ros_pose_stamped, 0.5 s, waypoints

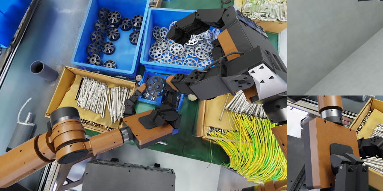R 551 -166 465, -19 76 -62, -86 18 48, 96, tips -93 -63 157, -138 -166 151, -113 -185 148, -37 -90 43, -19 -109 35. L 561 -113 273, 92 8 39, 7 -100 4, 57, tips -92 72 151, -124 148 146, -82 147 151, -37 90 43, -18 109 35. Camera 414 -128 766, 22 9 -97, 11 -99 -7
right_pose: {position: {x: 0.5507, y: -0.1663, z: 0.4653}, orientation: {x: -0.493, y: 0.754, z: 0.410, w: 0.144}}
right_gripper: {position: 0.0965}
right_thumb: {thumb_x: -0.0930, thumb_y: -0.0633, thumb_z: 0.1573}
right_index: {index_x: -0.1383, index_y: -0.1659, index_z: 0.1512}
right_middle: {middle_x: -0.1127, middle_y: -0.1847, middle_z: 0.1485}
right_ring: {ring_x: -0.0372, ring_y: -0.0904, ring_z: 0.0430}
right_little: {little_x: -0.0188, little_y: -0.1091, little_z: 0.0350}
left_pose: {position: {x: 0.5615, y: -0.1135, z: 0.2727}, orientation: {x: -0.549, y: -0.038, z: -0.835, w: 0.019}}
left_gripper: {position: 0.0575}
left_thumb: {thumb_x: -0.0916, thumb_y: 0.0717, thumb_z: 0.1507}
left_index: {index_x: -0.1237, index_y: 0.1478, index_z: 0.1465}
left_middle: {middle_x: -0.0819, middle_y: 0.1471, middle_z: 0.1510}
left_ring: {ring_x: -0.0366, ring_y: 0.0902, ring_z: 0.0428}
left_little: {little_x: -0.0182, little_y: 0.1090, little_z: 0.0354}

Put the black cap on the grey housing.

right_pose: {position: {x: 0.5498, y: -0.1680, z: 0.4671}, orientation: {x: -0.490, y: 0.754, z: 0.412, w: 0.144}}
right_thumb: {thumb_x: -0.0929, thumb_y: -0.0640, thumb_z: 0.1567}
right_index: {index_x: -0.1387, index_y: -0.1663, index_z: 0.1511}
right_middle: {middle_x: -0.1125, middle_y: -0.1845, middle_z: 0.1487}
right_ring: {ring_x: -0.0378, ring_y: -0.0908, ring_z: 0.0422}
right_little: {little_x: -0.0193, little_y: -0.1094, little_z: 0.0342}
left_pose: {position: {x: 0.6435, y: 0.0034, z: 0.3888}, orientation: {x: -0.655, y: -0.186, z: -0.728, w: -0.081}}
left_gripper: {position: 0.0557}
left_thumb: {thumb_x: -0.0911, thumb_y: 0.0715, thumb_z: 0.1508}
left_index: {index_x: -0.1235, index_y: 0.1476, index_z: 0.1464}
left_middle: {middle_x: -0.0816, middle_y: 0.1466, middle_z: 0.1509}
left_ring: {ring_x: -0.0369, ring_y: 0.0905, ring_z: 0.0426}
left_little: {little_x: -0.0180, little_y: 0.1090, little_z: 0.0358}
